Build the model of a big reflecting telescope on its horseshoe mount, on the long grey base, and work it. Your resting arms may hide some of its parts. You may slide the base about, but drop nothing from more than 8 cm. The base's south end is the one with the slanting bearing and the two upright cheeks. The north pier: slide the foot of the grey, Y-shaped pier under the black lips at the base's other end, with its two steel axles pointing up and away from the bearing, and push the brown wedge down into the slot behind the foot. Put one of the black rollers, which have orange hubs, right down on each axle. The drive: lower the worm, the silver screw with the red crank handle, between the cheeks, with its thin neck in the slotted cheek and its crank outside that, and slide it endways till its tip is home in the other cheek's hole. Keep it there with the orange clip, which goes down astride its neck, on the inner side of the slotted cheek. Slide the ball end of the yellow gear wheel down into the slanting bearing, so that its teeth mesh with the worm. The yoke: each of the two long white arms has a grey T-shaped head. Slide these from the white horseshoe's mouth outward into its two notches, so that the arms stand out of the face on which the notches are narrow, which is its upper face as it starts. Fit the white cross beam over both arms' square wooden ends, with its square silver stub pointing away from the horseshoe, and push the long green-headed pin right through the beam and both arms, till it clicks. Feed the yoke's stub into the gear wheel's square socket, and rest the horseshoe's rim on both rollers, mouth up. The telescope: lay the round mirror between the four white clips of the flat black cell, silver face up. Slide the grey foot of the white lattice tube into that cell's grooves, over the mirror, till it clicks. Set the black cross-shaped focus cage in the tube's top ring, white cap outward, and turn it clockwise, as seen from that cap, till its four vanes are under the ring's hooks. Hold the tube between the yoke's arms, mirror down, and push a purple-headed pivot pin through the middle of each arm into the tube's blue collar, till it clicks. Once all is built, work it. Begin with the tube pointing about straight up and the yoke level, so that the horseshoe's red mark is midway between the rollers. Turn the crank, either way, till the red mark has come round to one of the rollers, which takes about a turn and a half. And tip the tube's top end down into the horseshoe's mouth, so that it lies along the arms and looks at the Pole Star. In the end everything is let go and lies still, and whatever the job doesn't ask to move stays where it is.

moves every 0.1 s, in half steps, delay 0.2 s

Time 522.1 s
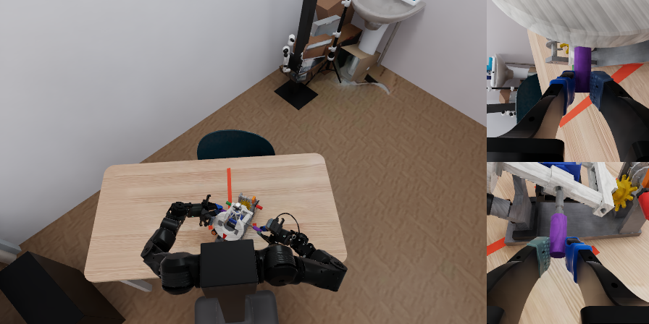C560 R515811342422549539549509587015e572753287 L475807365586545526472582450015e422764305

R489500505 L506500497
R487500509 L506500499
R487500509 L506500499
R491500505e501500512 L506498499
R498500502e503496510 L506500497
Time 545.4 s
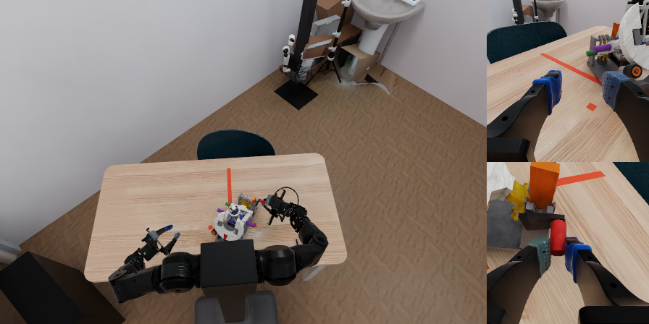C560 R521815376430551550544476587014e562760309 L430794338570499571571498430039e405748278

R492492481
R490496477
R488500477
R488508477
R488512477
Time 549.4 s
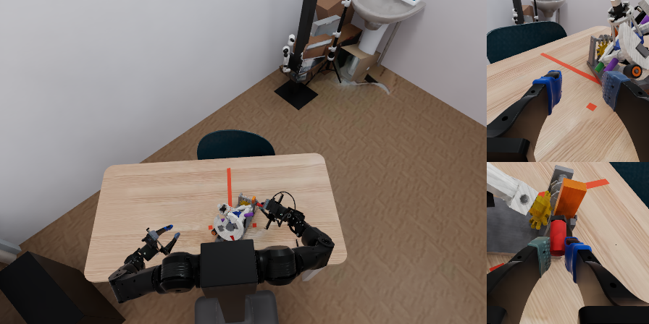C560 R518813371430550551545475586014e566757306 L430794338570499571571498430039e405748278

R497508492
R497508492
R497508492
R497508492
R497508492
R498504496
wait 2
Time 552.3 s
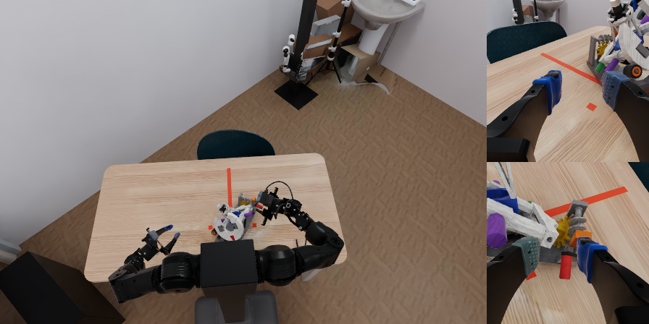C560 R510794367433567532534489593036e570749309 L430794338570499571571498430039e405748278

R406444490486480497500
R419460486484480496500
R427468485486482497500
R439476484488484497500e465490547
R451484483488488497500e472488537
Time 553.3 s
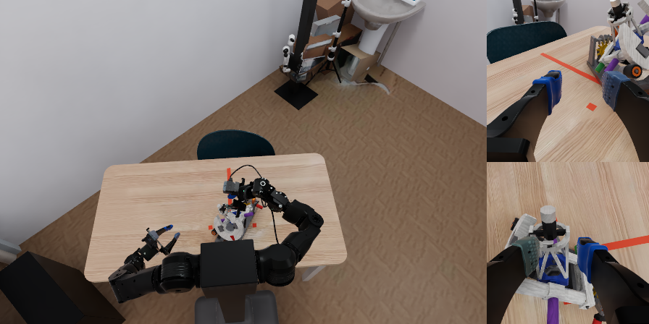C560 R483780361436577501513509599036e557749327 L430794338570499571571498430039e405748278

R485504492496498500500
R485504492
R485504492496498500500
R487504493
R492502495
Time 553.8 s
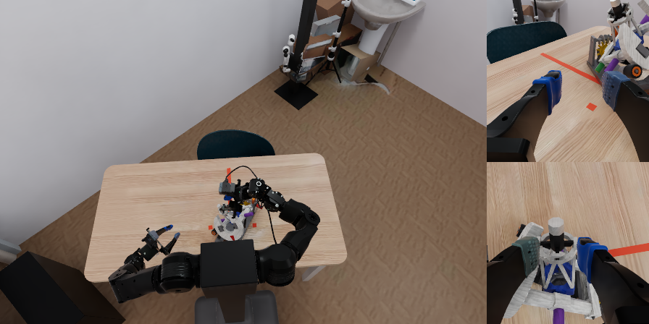C560 R479781360436577498511511599036e555750329 L430794338570499571571498430039e405748278

R496502498
hold
hold
R490512497
R480524496
R477528494498498500491
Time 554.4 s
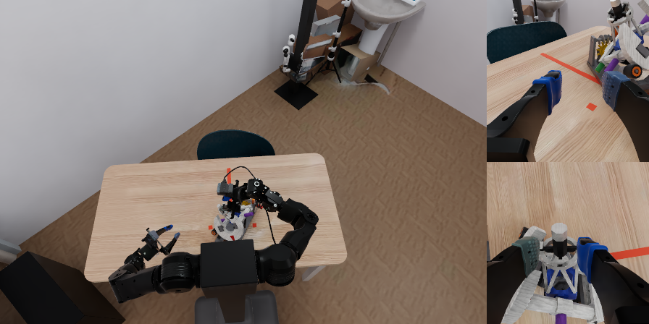C560 R478782359436577498511512599036e553751329 L430794338570499571571498430039e405748278

R479526492496498502491
R484518494498500502493
R488514495
R491506487506494501500
R494502481512490499500
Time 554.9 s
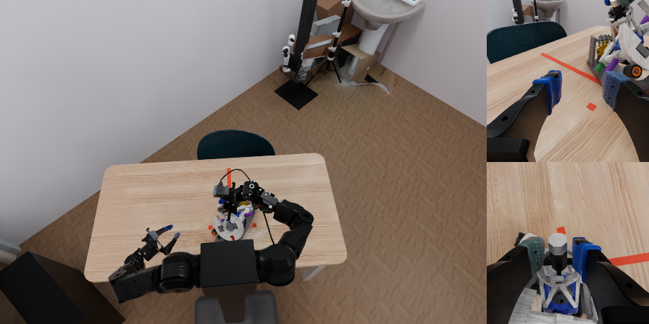C560 R474787359436577498511512599026e550753329 L430794338570499571571498430039e405748278

R497500470518484500500
R498502464524480500500
R502504458526480499500
R505506454526478499500
R507508454528478499500
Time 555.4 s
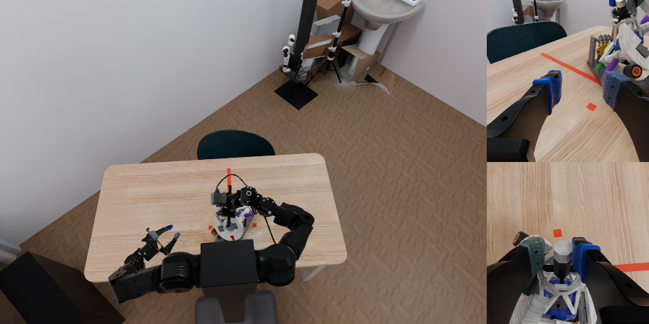C560 R473787354437578504498493600026e552754328 L430794338570499571571498430039e405748278

R506512456528478499500
R509514455526478499500
R511516455526478499500e519516470
R512518457526478499500e520516466
R510518457524480500500
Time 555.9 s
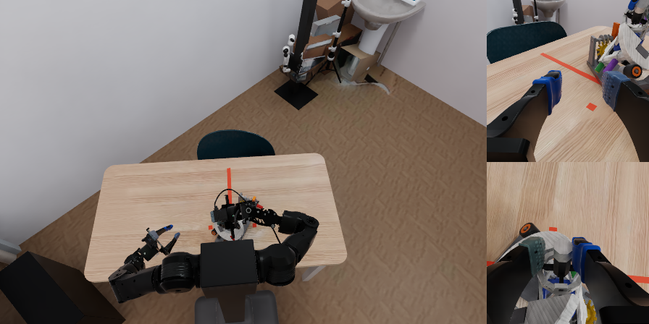C560 R474788345436576514479466592026e556755323 L430794338570499571571498430039e405748278

R512522457522480498500
R514522461522480498500
R511514473512488499500
R510514479508492499500
R510512483512490499500e511510475
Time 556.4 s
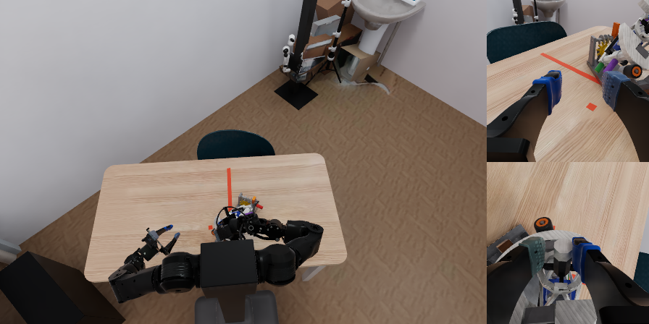C560 R476792338434573519465448578026e560757317 L430794338570499571571498430039e405748278

R510512481512490499500e509512473
R506508483504494500500
R506510484504494500500
R507510487510492499500
R507508487506494499500
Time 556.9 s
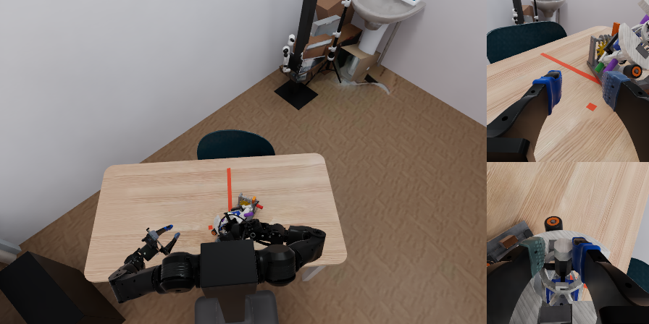C560 R477794336433571522460441570026e562758314 L430794338570499571571498430039e405748278

R505506488504496500500
R505506490506496501500e504508480
R505506490e504508482
R503504490
R501502494
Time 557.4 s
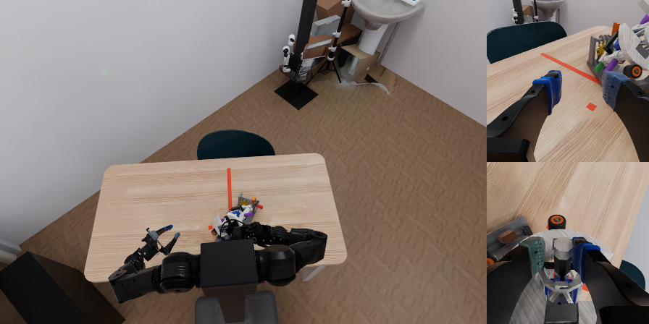C560 R478795334432570523457437564026e563758312 L430794338570499571571498430039e405748278

hold
hold
R500498498498498500512
R500500498498498500512
R500498500500500500507
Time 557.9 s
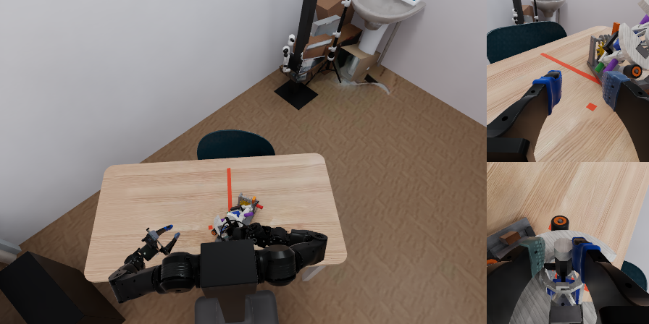C560 R478796333433570522456437564031e563758311 L430794338570499571571498430039e405748278

hold
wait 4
R517484494
R533468489
R539468492492500503500
R539476496483502506500
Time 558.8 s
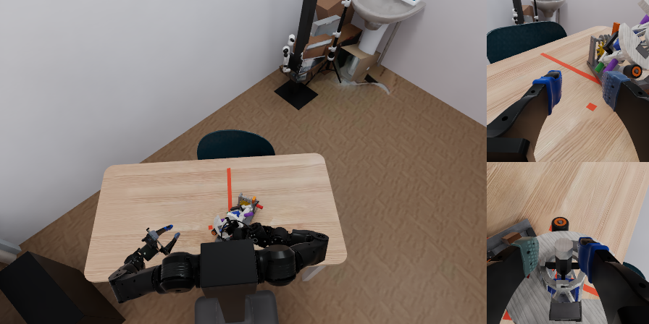C560 R480792332432570522457437565037e565756310 L430794338570499571571498430039e405748278

R536478504480504516500
R531476507477506524500
R529482511479508526500
R527486513481510528500
R523488512479510528500
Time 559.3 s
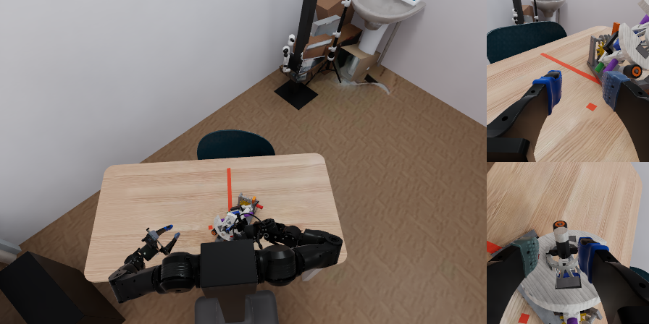C560 R486785331420559511468443576037e572748305 L430794338570499571571498430039e405748278

R521490514479510528500
R520490516479510528500
R520494518477512528500
R524498523475514526500
R528502523473514523500
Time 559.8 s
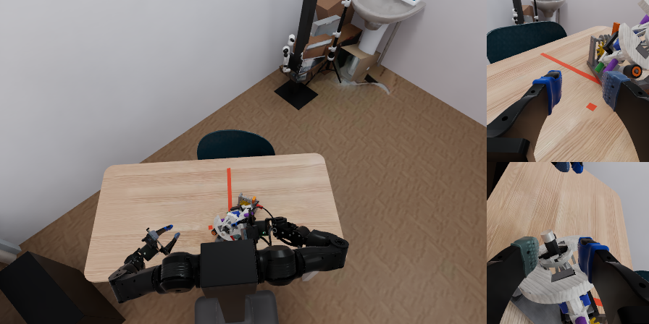C560 R489781334407536509490452587037e575744302 L430794338570499571571498430039e405748278

R535506528475518524500
R541512530476520522500
R553520532476522520500
R559524532478524520500
R567530531480526516500
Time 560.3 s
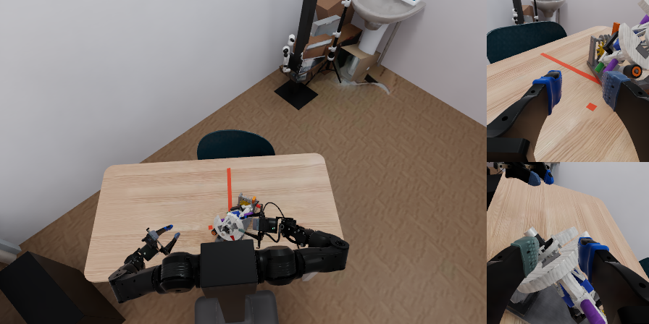C560 R497781341403517517512471595037e575744301 L430794338570499571571498430039e405748278

R569534529482528514500
R552528517487520509500
R553528513489520509500
R561526514491524511500
R559532512491522507500
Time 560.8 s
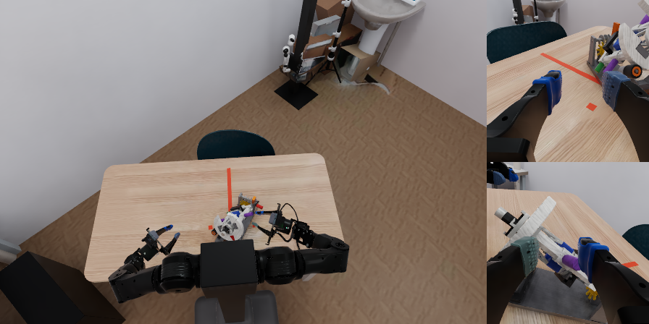C560 R511785347406506535534486593037e575744299 L430794338570499571571498430039e405748278

R560530506491522507500
R564528505491526509500
R558530500491524507500
R549526495493520505500
R541522492494516503500
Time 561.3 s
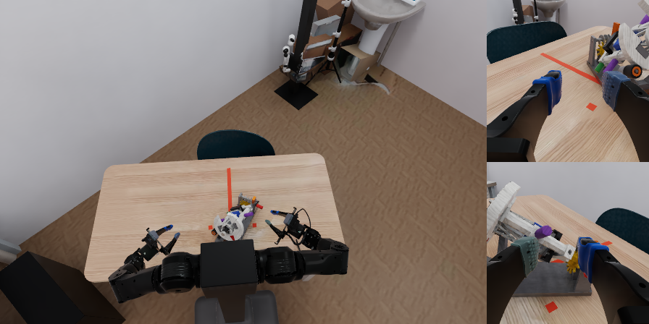C560 R527791350416502554554495584037e575745298 L430794338570499571571498430039e405748278

R535518492494514503500
R529514493496512504500
R523512494498510502500
R513510493498506500500
R511508493498506500500
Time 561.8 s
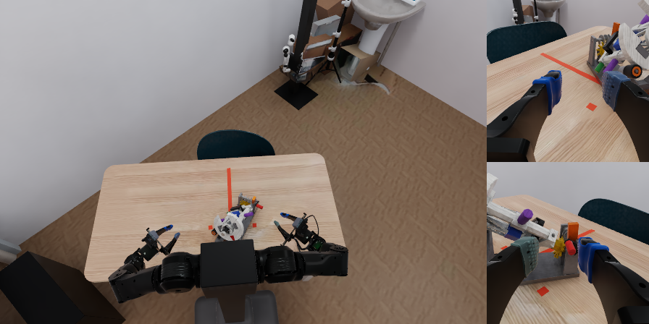C560 R535794350423501563563499577037e575746296 L430794338570499571571498430039e405748278

R513506493498506502500
R515506493496506502500e500504484
R517508494496506502500e500504484
R517510492496508502500
R509510491
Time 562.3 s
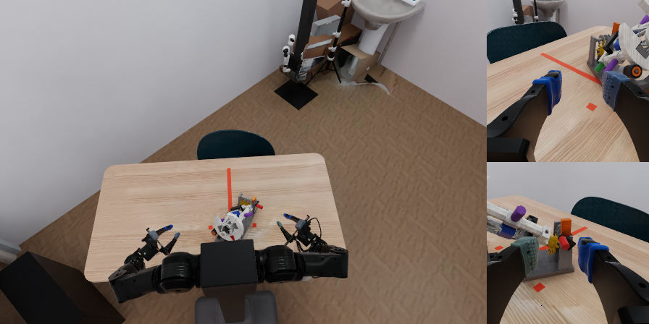C560 R538794350426501567567500574037e575746295 L430794338570499571571498430039e405748278

R503504494
hold
hold
hold
hold
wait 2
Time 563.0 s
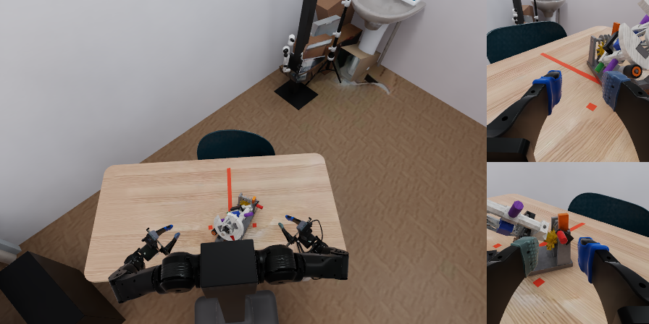C560 R539796348427502569569502573037e575746294 L430794338570499571571498430039e405748278

hold
hold
hold
hold
hold
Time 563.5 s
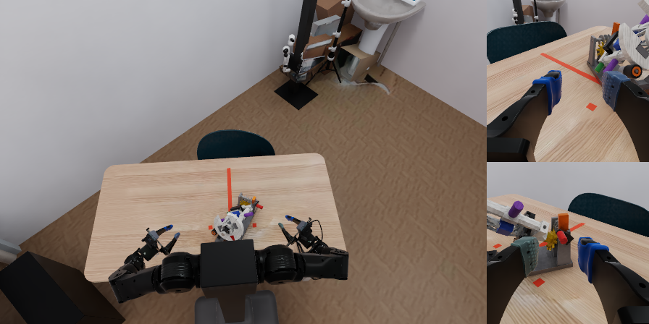C560 R539796348427502569569502573037e575746294 L430794338570499571571498430039e405748278

hold
hold
hold
hold
hold
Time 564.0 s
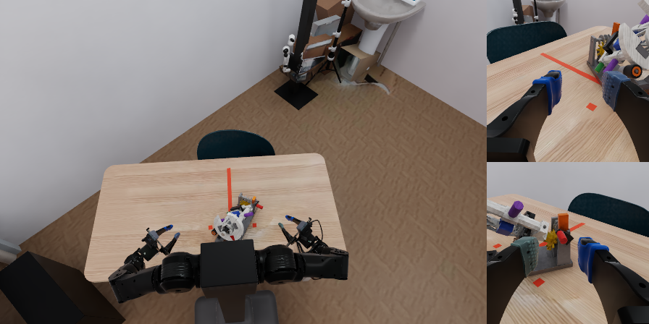C560 R539796348427502569569502573037e575747294 L430794338570499571571498430039e405748278

done
